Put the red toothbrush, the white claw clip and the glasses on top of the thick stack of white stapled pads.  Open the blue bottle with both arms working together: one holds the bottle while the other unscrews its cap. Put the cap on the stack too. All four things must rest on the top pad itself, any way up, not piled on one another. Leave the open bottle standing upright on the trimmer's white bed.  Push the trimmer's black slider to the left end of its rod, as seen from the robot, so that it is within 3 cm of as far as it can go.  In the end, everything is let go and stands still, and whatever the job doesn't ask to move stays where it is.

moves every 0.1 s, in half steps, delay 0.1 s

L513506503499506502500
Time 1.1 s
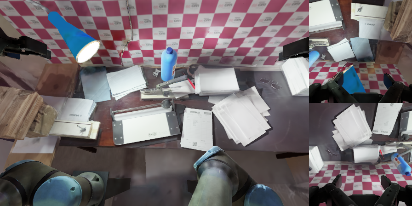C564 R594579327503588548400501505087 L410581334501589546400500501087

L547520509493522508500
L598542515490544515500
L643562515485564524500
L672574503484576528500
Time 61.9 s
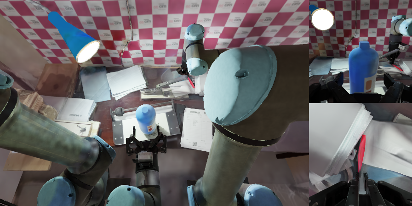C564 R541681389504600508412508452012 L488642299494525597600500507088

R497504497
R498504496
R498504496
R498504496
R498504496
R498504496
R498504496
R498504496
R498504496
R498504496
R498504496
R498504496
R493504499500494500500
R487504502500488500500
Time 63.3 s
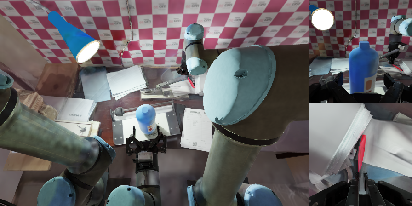C564 R541681389504600508413508452012 L488642299494525597600500507088

R483504504500482500500
R483504504497482500500
R483504504497482500500
R483504504499482502500
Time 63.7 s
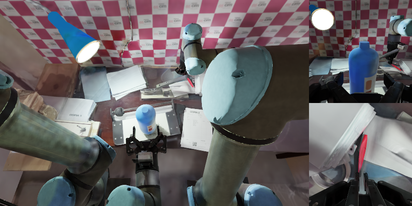C564 R538681391504600509418508443012 L488642299494525597600500507088

R489498501500488500500
R493494499
R500486497
R500476500
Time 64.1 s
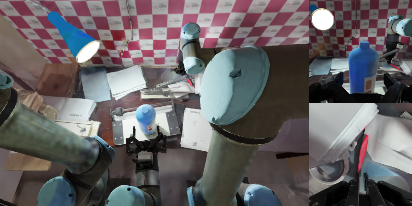C564 R537681391503600508422508438012 L488642299494525597600500507088

R504478498499502502505
R507488495497504503505
R509496492497506503505
R508496494499506504500
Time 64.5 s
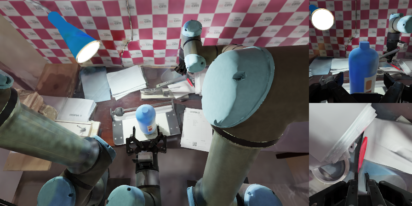C564 R537679390502600507420506440016 L488642299494525597600500507088

R508496494497506503500
R508496494497506503500
R507496495
R505496497500504503507
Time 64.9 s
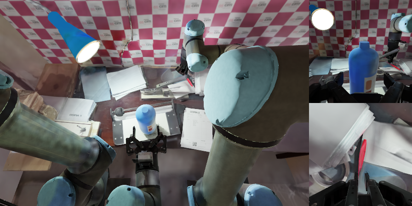C564 R539678389501600506418504443016 L488642299494525597600500507088

R504498495500502503507
R504498495499504502507
R504498495
R507496495499504502500
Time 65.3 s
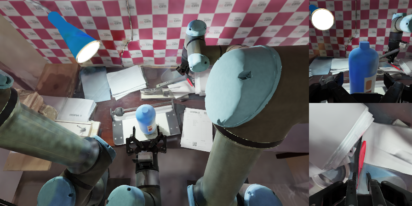C564 R539679388500600505417503444023 L488642299494525597600500507088

R505496497
R507496495497504503500
R504498495
R505496497497504503500
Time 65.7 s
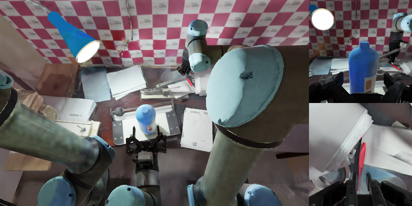C564 R540678388499600503416501445023 L488642299494525597600500507088

R505496497
R507496495500504503500
R504496495
hold
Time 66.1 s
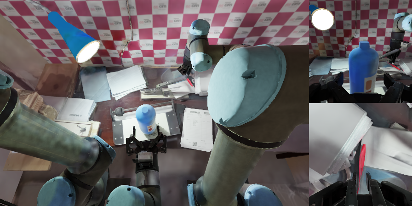C564 R541678387498600503415500447023 L488642299494525597600500507088

hold
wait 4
R501504498497510497500
R503506500494522498500
R502512501496518499500
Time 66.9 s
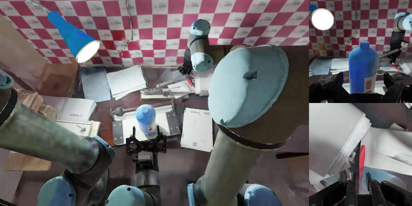C564 R541678387499600502412500452023 L488642299494525597600500507088

R500516500498508499500
R500518500
R501520498
R498518499
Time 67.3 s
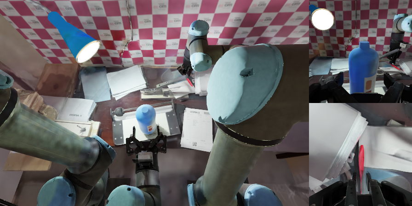C564 R541680387499600502410500455023 L488642299494525597600500507088

R498516499
R498510499
R498508499
R498506499
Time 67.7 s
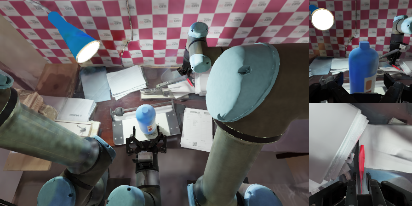C564 R541682387499600502411500455023 L488642299494525597600500507088

R498506499
R498504499499500502476
R500502500500500500476
R500502500500500500477
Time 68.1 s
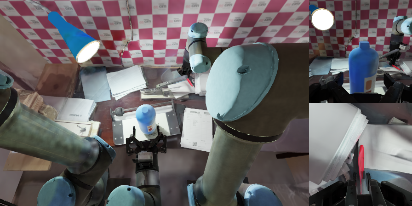C564 R541682387499600501411500455013 L488642299494525597600500507088

R502500501500500500487
R498500499499500502487
R498500499499500502487
R503492500
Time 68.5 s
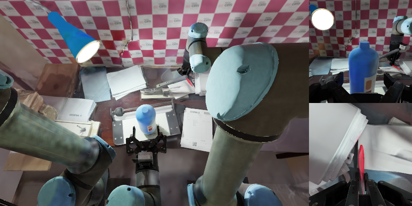C564 R541682387499600501411500455013 L488642299494525597600500507088

R504486501
R504476501
R502468504
R502464504
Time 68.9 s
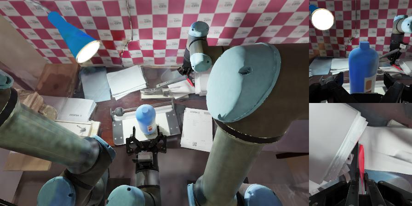C564 R541680386499600500411499455013 L488642299494525597600500507088

R502466504
R502476504
R502486504
R502494504
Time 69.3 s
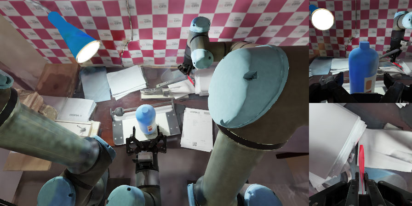C564 R541676387499600500411499455013 L488642299494525597600500507088

R502494504
R500494503
R500496503
hold
hold
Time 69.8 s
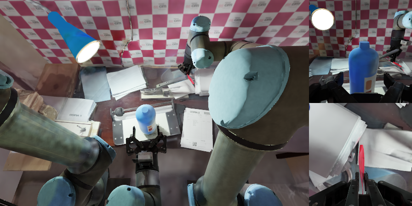C564 R541676387499600501411499455013 L488642299494525597600500507088

hold
R507474501504504498490
R520426499508510497490
R526408494511514496490
R517440493507508498490
R505484494
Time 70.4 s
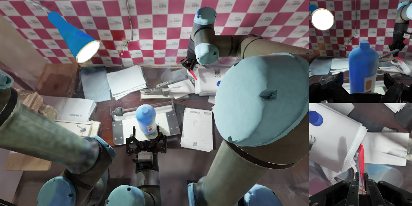C564 R545663387501600507408503461013 L488642299494525597600500507088

hold
hold
hold
R551506483500502500490
R644512447501506498490
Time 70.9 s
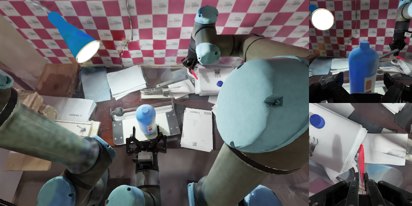C564 R546663386501600507408503461013 L488642299494525597600500507088

R676514427504508498490
R613508449
R531502485
hold
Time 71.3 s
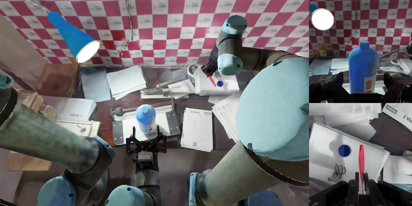C564 R569665377502600509407505464013 L488642299494525597600500507088

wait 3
R498510499
R498518499
R500524500
R500524500
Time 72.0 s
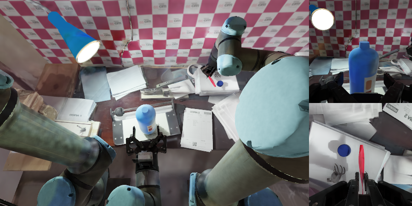C564 R568667377502600509407505464013 L488642299494525597600500507088

R501524498
R500524497
R500516497
R500508497
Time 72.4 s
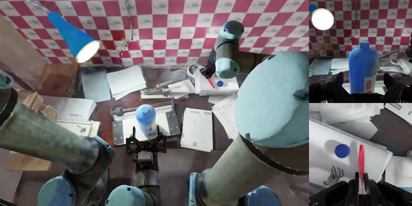C564 R568671377502600509407505464013 L488642299494525597600500507088

R501502498498500499515
R500500500500500500515
R500500500500500500515
R500500500500500500506
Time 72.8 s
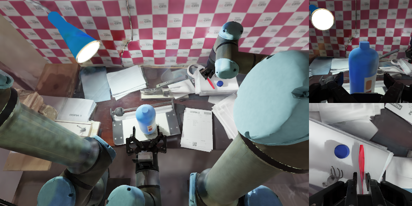C564 R568671377502600508407505464028 L488642299494525597600500507088

R501488498
R500476497
R498466499500500500507
R498464499500500500507
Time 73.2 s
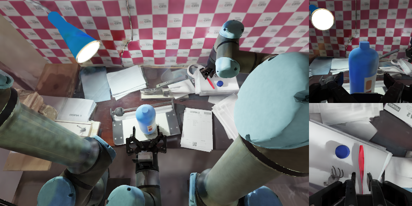C564 R568668377502600508407505464028 L488642299494525597600500507088

R500464500500500500516
R500464500502500501510
R498464499502500501518
R498464499502500501510
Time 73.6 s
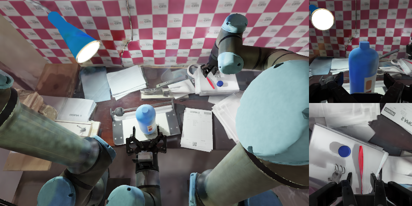C564 R568662376502600508407504464044 L488642299494525597600500507088

R500476500501500498509
R502488501
R502498501
hold
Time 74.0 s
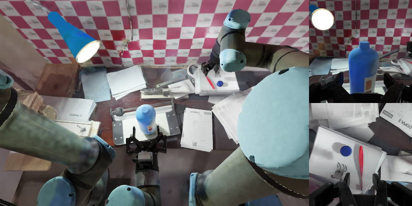C564 R568659376502600508407505464054 L488642299494525597600500507088

R504500501500498500500
R520502507500494500500
R548504515497490500500
R577508521496486499500
R600512522496482499500
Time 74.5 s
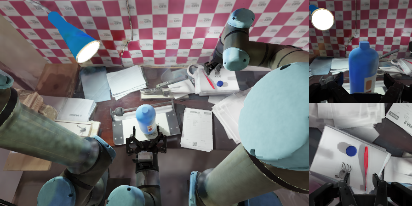C564 R575660378502600507409505459054 L488642299494525597600500507088

R619516521497476497500
R637518518496474499500
R651520514494472498500
R661522507494470500500
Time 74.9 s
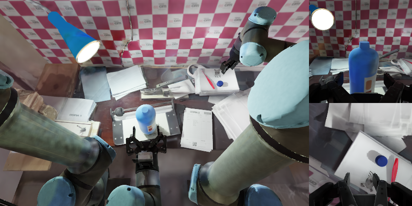C564 R599663381502600505417505445054 L488642299494525597600500507088

R664524499494470500500
R665524489494470500500
R660524482494472500500
R651524475496472502500
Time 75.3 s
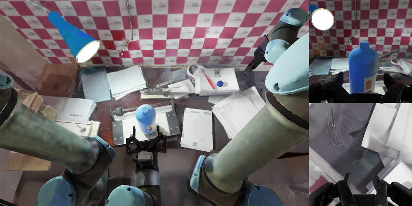C564 R629666380502600502429503430054 L488642299494525597600500507088

R640522470497474503500
R622520468499476502500
R601518471497482500500
R575514477497486500500
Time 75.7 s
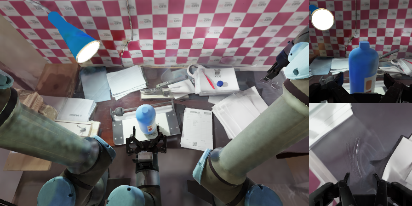C564 R652670375500600501440501420054 L488642299494525597600500507088

R547510485499492502500
R522506493
R506504500
hold
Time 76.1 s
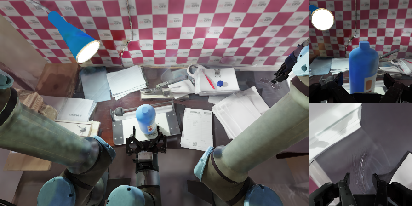C564 R658671373500600500443500418054 L488642299494525597600500507088

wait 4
R503510500
R504520501500502500500
R504528501
R501530498
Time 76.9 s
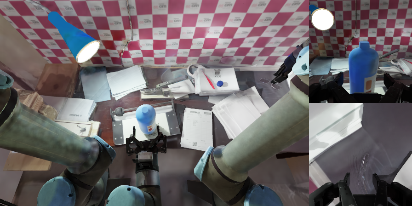C564 R658674373500600500442500418054 L488642299494525597600500507088

R500528497
R498526499
R498524499
R498526499
